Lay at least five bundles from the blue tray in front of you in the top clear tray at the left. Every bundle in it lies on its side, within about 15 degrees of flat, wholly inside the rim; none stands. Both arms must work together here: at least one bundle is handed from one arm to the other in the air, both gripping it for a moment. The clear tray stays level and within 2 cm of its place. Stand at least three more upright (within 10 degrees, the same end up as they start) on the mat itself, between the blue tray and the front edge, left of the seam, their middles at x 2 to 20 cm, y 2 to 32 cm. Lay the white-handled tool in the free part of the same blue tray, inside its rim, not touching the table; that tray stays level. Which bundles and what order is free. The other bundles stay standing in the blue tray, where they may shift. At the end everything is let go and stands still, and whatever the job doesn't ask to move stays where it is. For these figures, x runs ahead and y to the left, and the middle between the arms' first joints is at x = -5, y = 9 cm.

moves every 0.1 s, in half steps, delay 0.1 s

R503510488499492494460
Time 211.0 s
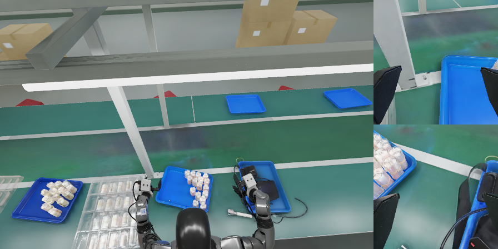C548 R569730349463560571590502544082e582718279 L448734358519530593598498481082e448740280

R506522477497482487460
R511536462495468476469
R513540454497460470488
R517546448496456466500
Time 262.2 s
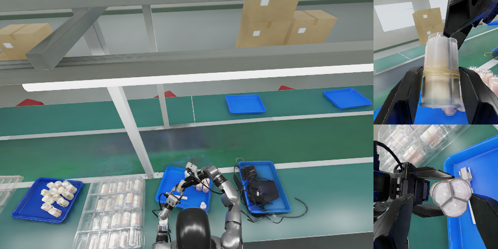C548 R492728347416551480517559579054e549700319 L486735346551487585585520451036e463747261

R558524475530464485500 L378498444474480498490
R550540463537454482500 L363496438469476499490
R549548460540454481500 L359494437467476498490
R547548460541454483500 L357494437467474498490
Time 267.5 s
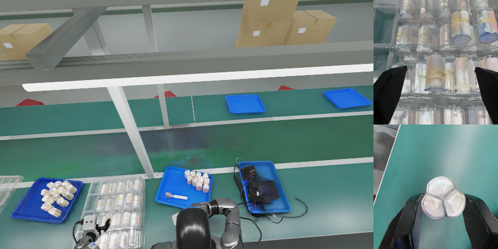C548 R487763303455587479461502592035e548718314 L390733304495564576600498508070e430710247

R493522494501494502490
R496510493
R498506491
R500504492
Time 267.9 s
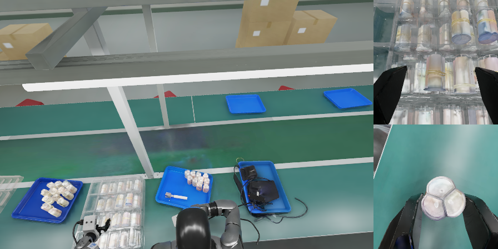C548 R487765304454586479460501592035e548719313 L390733304495564576600498508070e430710247

R500504492500498498514
R500504492500498498513
R500474492500498500509
R498442491
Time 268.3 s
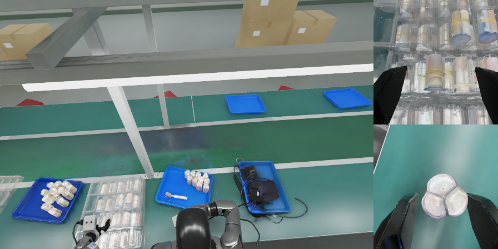C548 R487765304455587480460500592046e548719313 L390733304495564576600498508070e430710247

R511418515500512502508
R528414538498528501508
R545438560498544501505
R552458574500552502500
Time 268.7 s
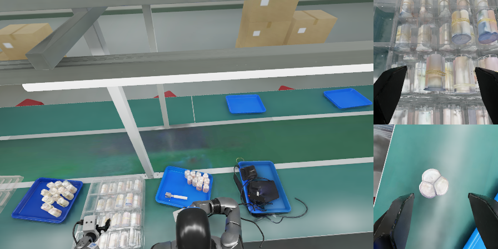C548 R491752309452587487474501597054e551717314 L390733304495564576600498508070e430710247

R557480580500558500500
R554488581501558502500
R556496582501558502500e543496484
R557496586502558500500e540490487
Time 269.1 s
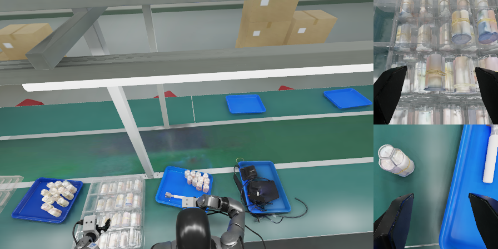C548 R502751324451587505510500599054e557718311 L390733304495564576600498508070e430710247

R554496581500558502500
R553498579499558504500
R560498582500560502500
R560498584500558502500e511494497
